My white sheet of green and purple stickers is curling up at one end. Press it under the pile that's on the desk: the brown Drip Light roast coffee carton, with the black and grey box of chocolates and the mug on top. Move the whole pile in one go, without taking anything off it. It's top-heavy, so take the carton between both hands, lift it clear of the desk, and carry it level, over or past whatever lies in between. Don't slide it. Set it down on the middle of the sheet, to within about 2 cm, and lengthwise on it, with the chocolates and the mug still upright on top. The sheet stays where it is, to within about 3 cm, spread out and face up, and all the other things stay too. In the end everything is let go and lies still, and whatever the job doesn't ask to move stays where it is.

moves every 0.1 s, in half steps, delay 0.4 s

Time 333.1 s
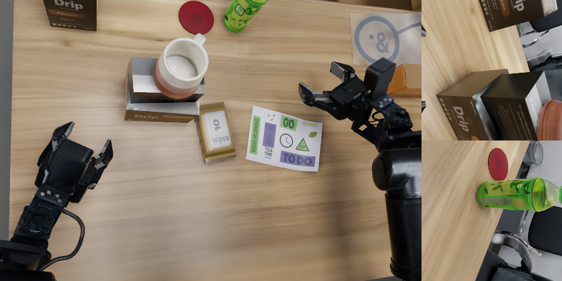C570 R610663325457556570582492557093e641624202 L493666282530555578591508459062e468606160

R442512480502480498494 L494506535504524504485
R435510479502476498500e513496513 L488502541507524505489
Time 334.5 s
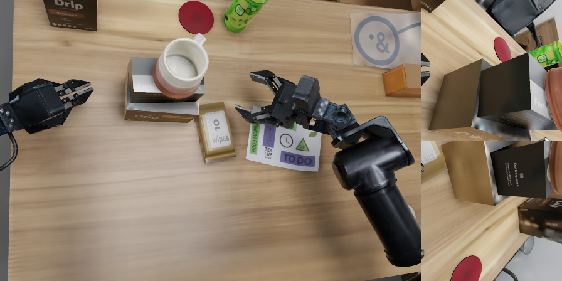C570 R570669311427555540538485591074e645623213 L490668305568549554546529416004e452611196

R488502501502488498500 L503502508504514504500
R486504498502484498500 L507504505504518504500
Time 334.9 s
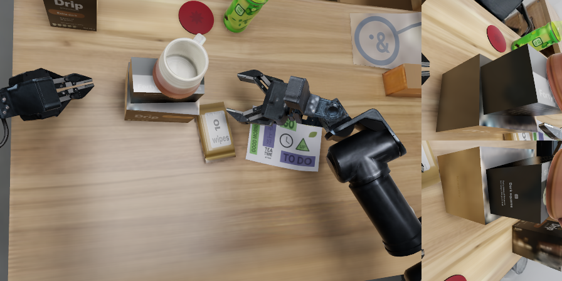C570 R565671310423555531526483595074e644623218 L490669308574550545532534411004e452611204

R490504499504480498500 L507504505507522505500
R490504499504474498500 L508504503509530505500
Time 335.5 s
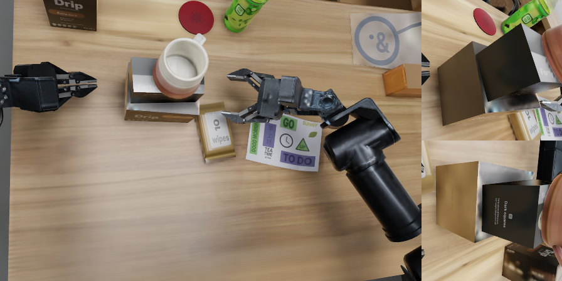C570 R560672309419556517507481598074e644622225 L492670308580551532511540409004e454612215

hold
hold
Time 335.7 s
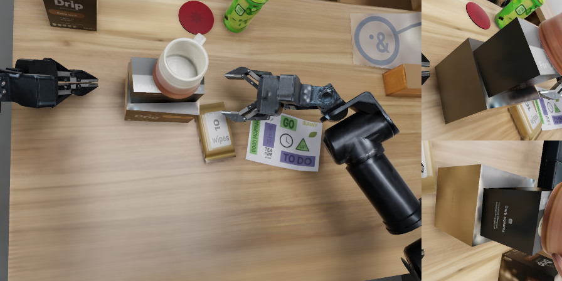C570 R560672309418556513502480598074e644621228 L493670309581551528505541409004e455612219

hold
hold
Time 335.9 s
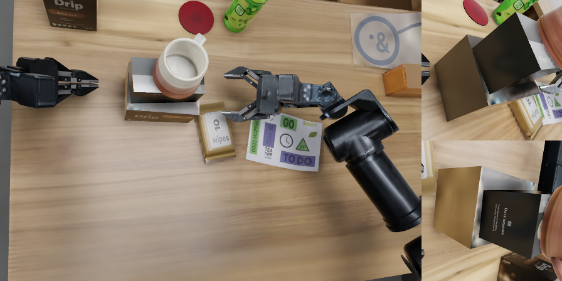C570 R560672309418556512500479598074e644621229 L493670309582552525501542409004e456612221

R490502499 L510502499
R482504498 L518504498
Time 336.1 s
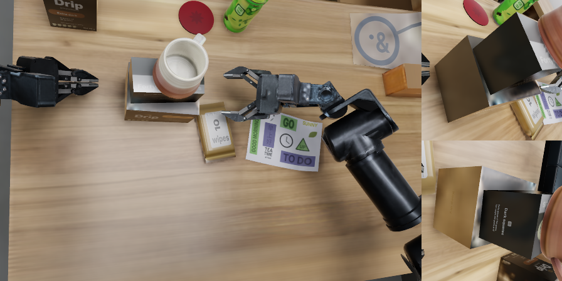C570 R560672309418556512499479598074e644621229 L493670309582552525501542409004e456612221

R468506497 L532508495
R457508497 L540510496
R451506495 L544512495
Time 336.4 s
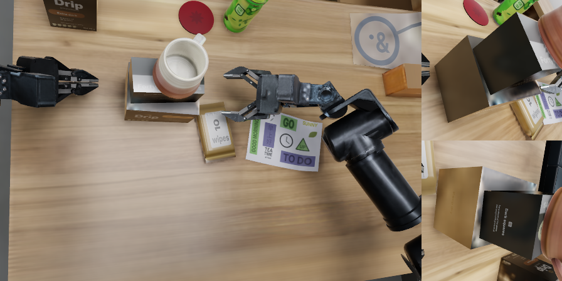C570 R560672309418557511499479598074e644621229 L493670309581552526501542409004e456612221

R451506497 L544512495
R460506498 L538510496
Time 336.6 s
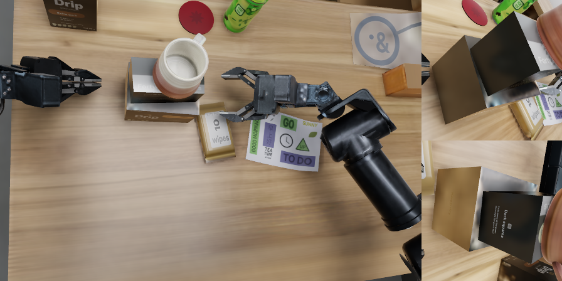C570 R558673309419557511499479598074e643621229 L495671309581552526501543410004e456612221

R466506500498498502500 L532508497
R474502501 L524504497
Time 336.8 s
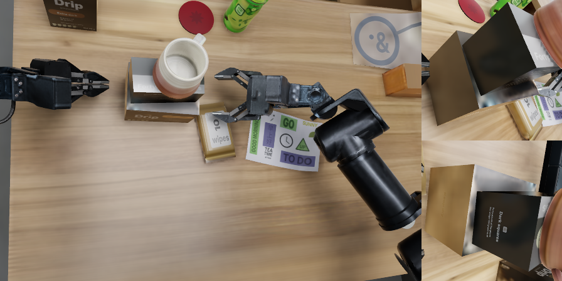C570 R554674309419557511499479598074e641622230 L499672309581552526501543410004e457613220

R478498500 L520502498
R482496500 L514500498
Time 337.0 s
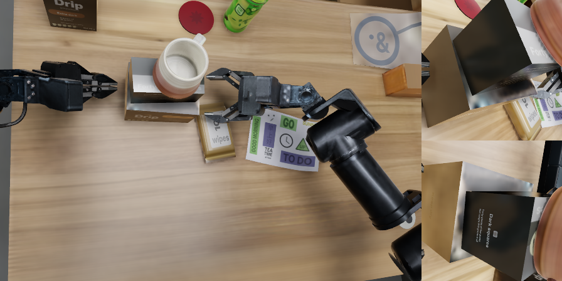C570 R550675308419557511499479598074e638623231 L503673309581552526501543409004e458614219

R484498500 L514500498
R484496500 L516500498
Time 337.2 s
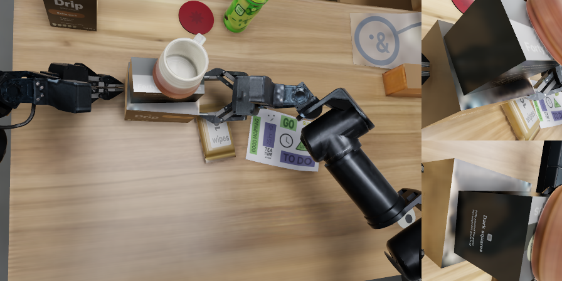C570 R547676308418557511498479598074e636623231 L505673309581552526501542409004e459615219

R482494498 L516498498
R481488496 L516492496
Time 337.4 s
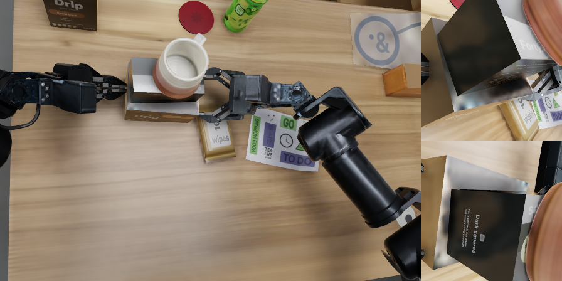C570 R546675308418557510498480598074e635623232 L507674309581552526501542409004e459615219

R483482496 L516486496
R483468494 L514474497
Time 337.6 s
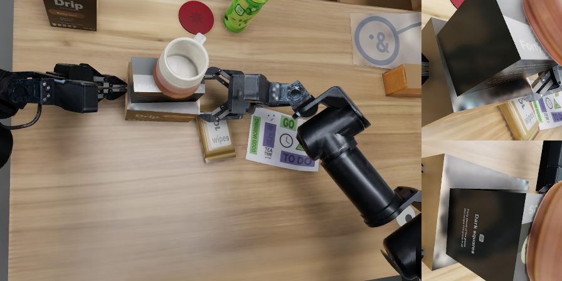C570 R546676309419557511498480598074e635623232 L507674309581553526502542409004e459615218

R481456494 L514462498502504496500
R482446498505498506500e512496503 L514454498502504496500
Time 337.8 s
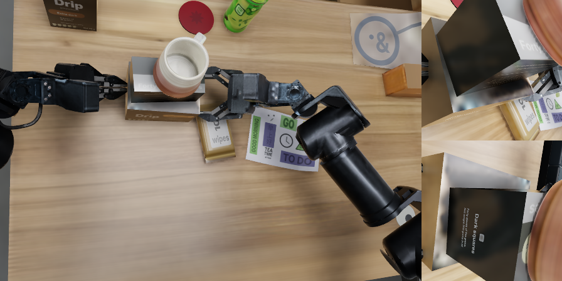C570 R545676309419558511499480598074e635623232 L507674309581553526502542409004e459615218

R484444498503498506500e513496505 L514452498
R483444496502496504500 L514452498
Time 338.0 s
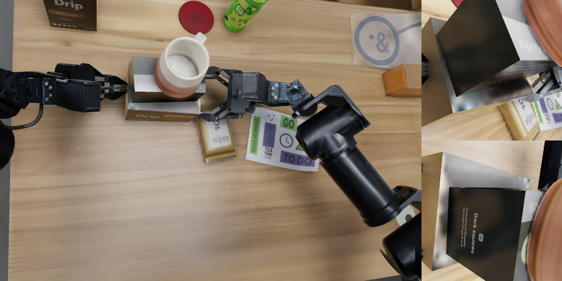C570 R546676309420559511499481598074e635623232 L507673309580554526502541409004e459615217

R482442498503496506500 L514454498
R482446498503498506500 L514458498
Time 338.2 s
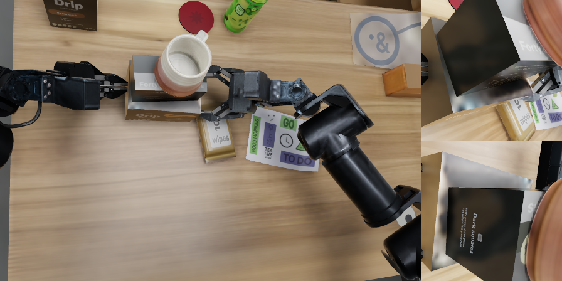C570 R545673309420559511499481598074e636623232 L507670309580554525501541409004e457614216

R482452498503498506500 L514464498
R481466496503498506500 L514476497
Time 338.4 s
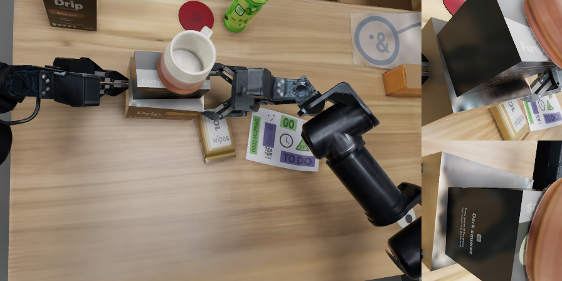C570 R546669309420559511499481598074e637623232 L507666309581554525501541409004e456613215

R481476496503496506500 L514486497
R483480496503496506500 L514490497
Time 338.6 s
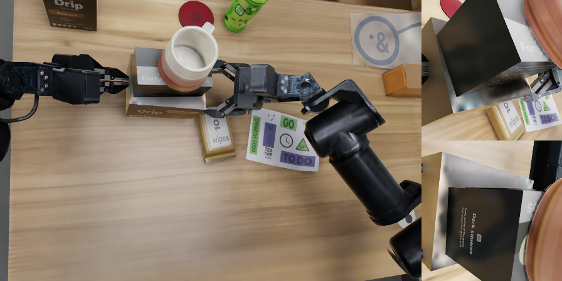C570 R546666309420559511499481598074e638622232 L507663309580554525501541409004e455613214

R483480496503498506500 L514492497
R483482496503498506500 L514492497
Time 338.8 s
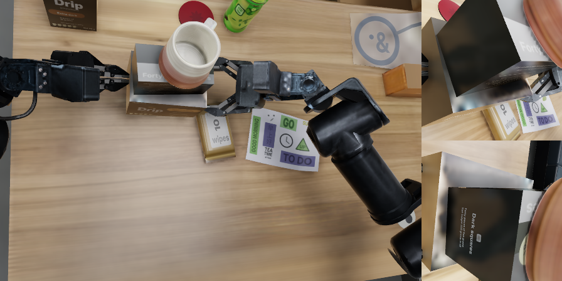C570 R546663309420559511499481598074e638622232 L507660309580554525501541409004e454612214

R483482496503498506500 L514490497
R483482496503498506500 L514490497
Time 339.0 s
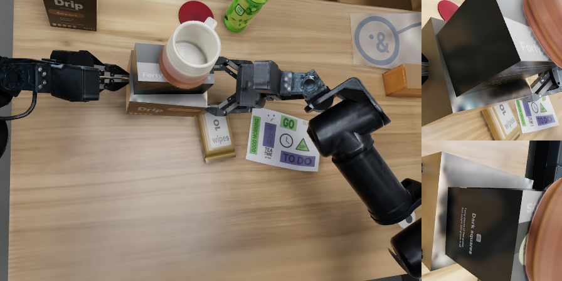C570 R545663309420559511499480598074e638622232 L507660309580554525501541409004e454612213

R483482496503498506500 L514490498
R483482496503498506500 L514490498
R483482496503496506500 L514492498
R484482498503496506500 L514492498
R484482498503498506500 L514492498
R483482496 L514492498
R483482496 L514492497
R483482496501498506500 L514492497
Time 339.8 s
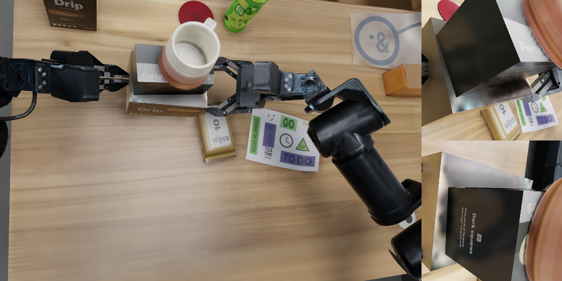C570 R545663309420559511499480598074e638622232 L507660309580554525501541409004e454612213

R484482498501498506500 L514492498
R485482496501498506500 L518490498
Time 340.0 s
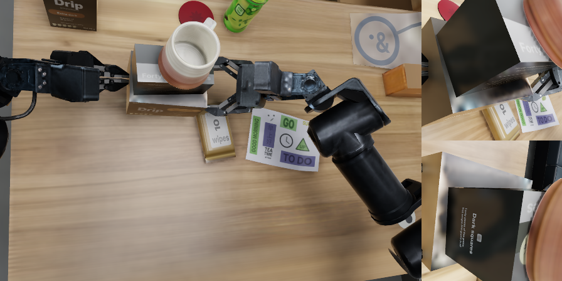C570 R545663309420559511499480598074e638622232 L507660309580554525501541409004e454612213

R487482495 L520492496
R495482492 L530490495
R503482490 L538490494504504496500
R515482488502500504500 L549490491504506496500
R523482485 L555490488502506496500
R532482480501502506500 L567488485502506496500
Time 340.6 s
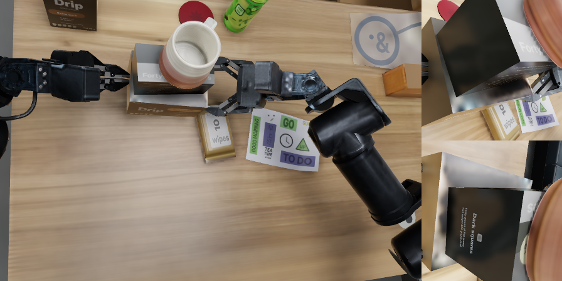C570 R546663309420559511499480598074e639622232 L508660309580554525501541409004e454612213

R540484480 L573488484502508496500
R548486477502502504500 L582490481501508494500
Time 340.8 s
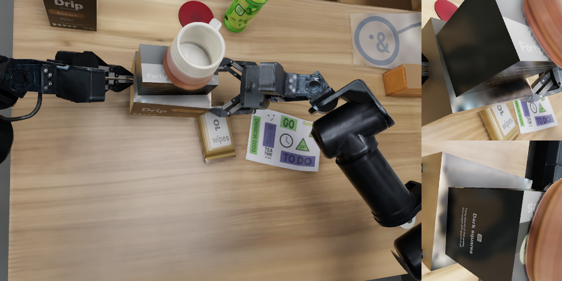C570 R548662308420559512500480598074e640622231 L510660309580554525501541409004e454613213

R554486476 L586490481501508494500
R558486476502502504500 L590488480501508494500
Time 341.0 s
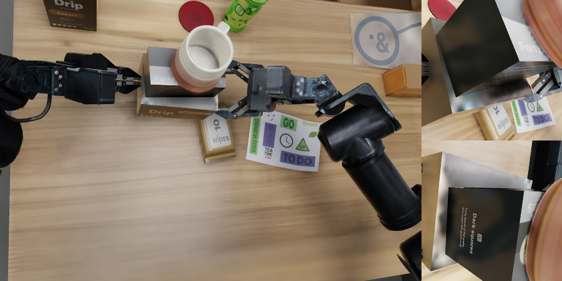C570 R552662307420559512501480598074e643621229 L514660308581554524500541409004e455613213

R560486475500504504500 L592488478501510494500
R532486480 L565488483501508494500
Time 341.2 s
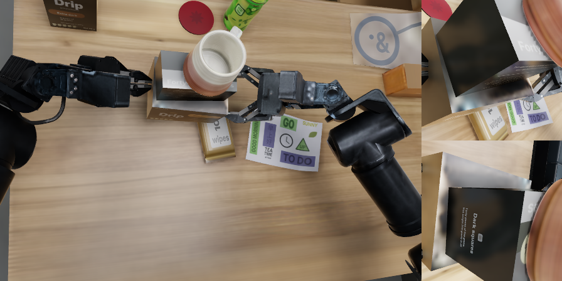C570 R558662306420559513502480598074e647620226 L519659307581554523499541409004e457614212

R532488482 L565488485502508496500
R542484481503502506500 L577488484502506496500
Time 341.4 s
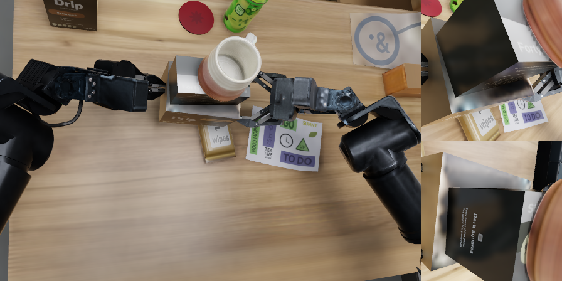C570 R564662304421559515503480598074e652618222 L526660306581554522498541409004e459616212

R533488484 L567484485503506494500
R534490482502502504500 L569484483503508494500
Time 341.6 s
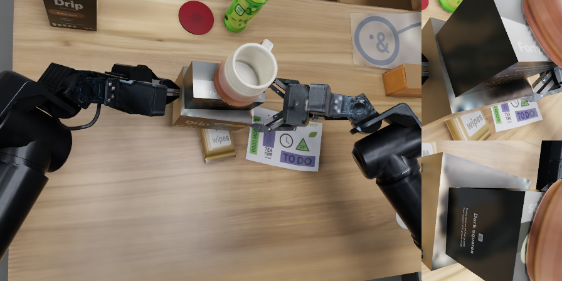C570 R571662302421559516505480598074e656616219 L533660304582553520496541409004e461617213

R544484479503502506500 L576490482502508496500
R533488484 L567486483501508494500
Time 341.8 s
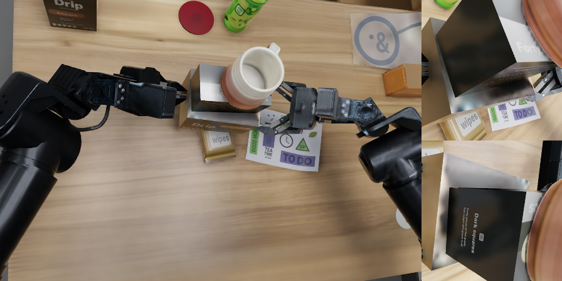C570 R575661301421559516505480598074e658615216 L537660303582554520495541409004e463618213

R535490484500502502500 L569484483501508494500
R544484481502502504500 L578486481502508496500
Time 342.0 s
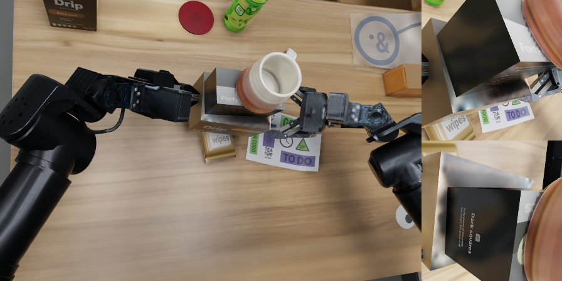C570 R580662299422559518507480598074e661613214 L542660303582553519494541409004e465620213

R533488484 L567484483501508494500
R535490484500502504500 L566484481501508494500
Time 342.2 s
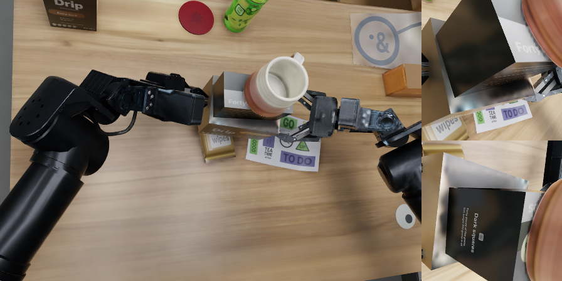C570 R586662298422559519508480598074e664611211 L547660301583553518493541409004e467621214

R544488481501502506500 L578486479501508494500
R535492484 L568484481501508494500
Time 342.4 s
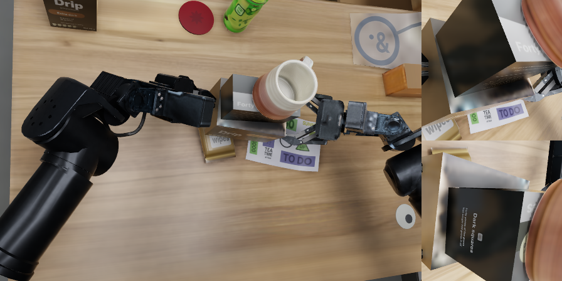C570 R590661297422559520509480598074e666609209 L552660301583554517492541409004e469622214

R536494484502502502500 L568484481501508494500
R544488481502502504500 L576486480501508494500
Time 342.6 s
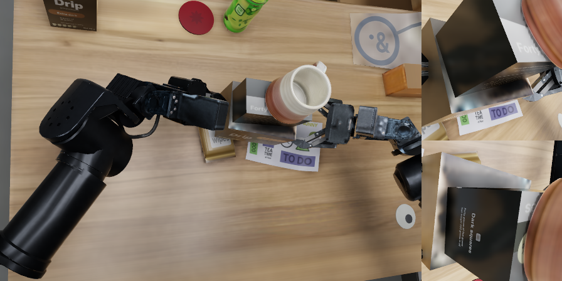C570 R595661295422560520510480597074e668606206 L557660300583553516491541409004e472623215

R556492480500504502500e510480467 L590484476501508494500
R554494478e507484467 L586486477501508494500
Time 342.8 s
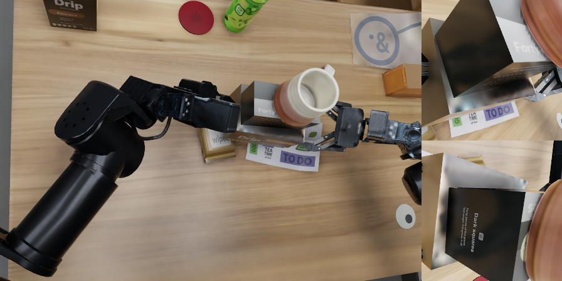C570 R600661294423560521511480597074e670604204 L562660299583553515490541409004e474624216

R544494481502504504500 L578490477501508494500
R538496484502504504500 L572492480499508494500
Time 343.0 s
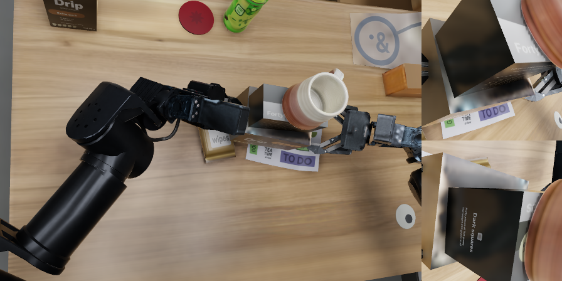C570 R605661293423560522512479597074e672602202 L567660298584553514489541409004e477624217

R531500487 L564496481499508494500e516500522
R525502489501502506500 L558498482501506494500e511496525
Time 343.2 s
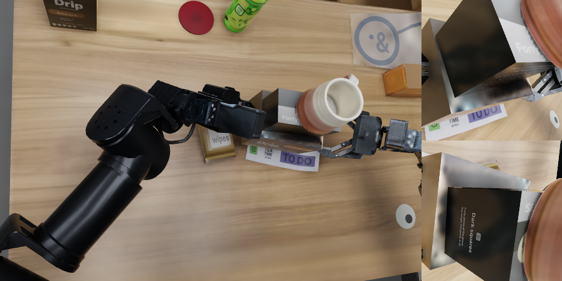C570 R612661291424560523513480597074e673600199 L574660297584553513488541410004e481625218

R515506490 L546502483502506496500
R507508493 L540506484500506496500
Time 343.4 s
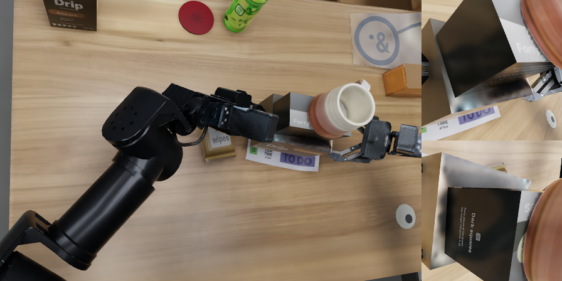C570 R617662289424561524515479597074e673598197 L579660296584552512487541410004e484626219

R500512496 L533510486500506496500
R492514499 L525512489502504496500
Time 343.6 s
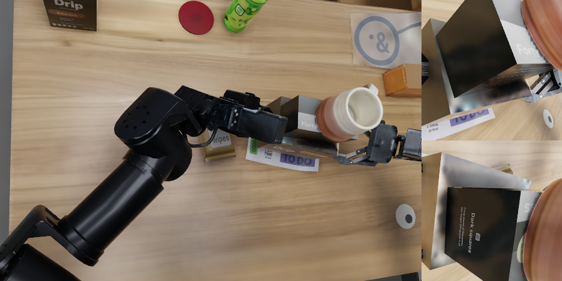C570 R622663288425561525516479597074e674598196 L584661295585552511486541410004e485626221

R488516501 L521512490e496494517
R486516502 L519512492e494494519
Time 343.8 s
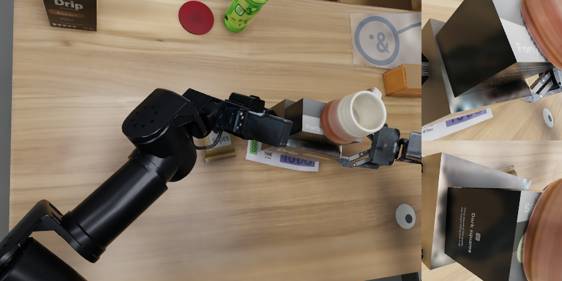C570 R624664287425560525517480597074e674598196 L586663294585552510486541410004e486626222

R482514502 L517512490502506496500
R482512502 L517510490502504496500
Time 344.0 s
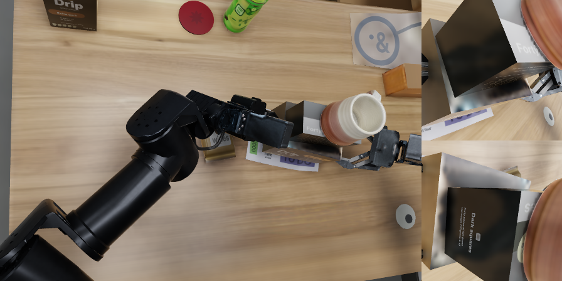C570 R626667287425560526517480597074e673598196 L588665294585552509485541410004e487626223

R482508504 L517506490
R484506504 L519502492
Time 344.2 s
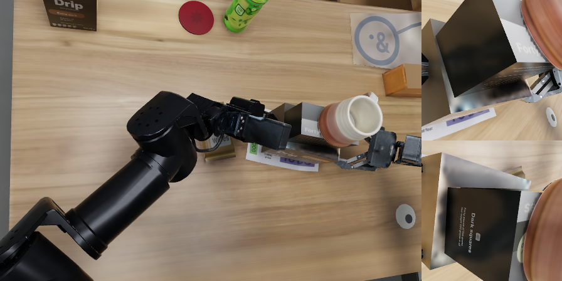C570 R626669287425561526517480597074e672599197 L588668294585552510486541410004e486625224

R484504504 L519500492499504494500e500494516
R486506502 L521498490500504496500e498494516
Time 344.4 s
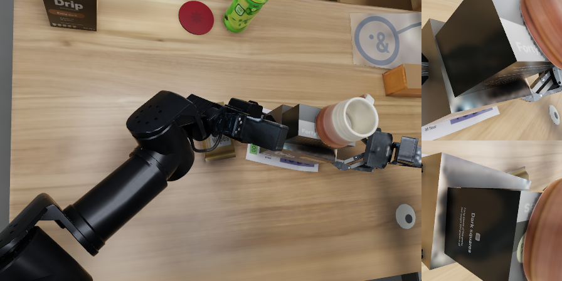C570 R626672286425561525517480597074e672601197 L588670294585552510485541410004e486625225

R484508500 L519500486502506498500
R486508498 L519502486
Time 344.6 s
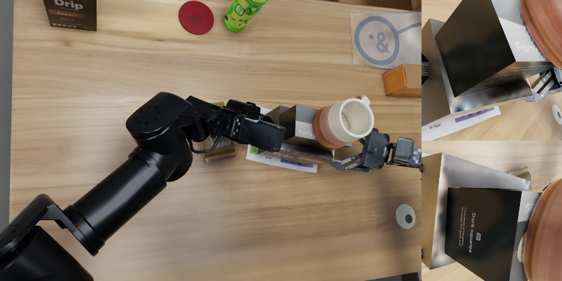C570 R626673287424560525517480597074e671602198 L588672294585552510485541410004e486625226

R487506495 L512502485
R491504493 L508502485
